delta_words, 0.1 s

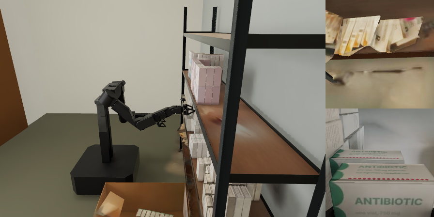R 268 650 1756, 100 -1 -1, -1 -1 -100, 76. L 21 992 2215, 83 55 9, 2 13 -99, 99. Base. Camera 854, 0 34 94, 100 0 0

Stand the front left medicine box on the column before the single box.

R right 3 tipaway 0 close 5 B500500500
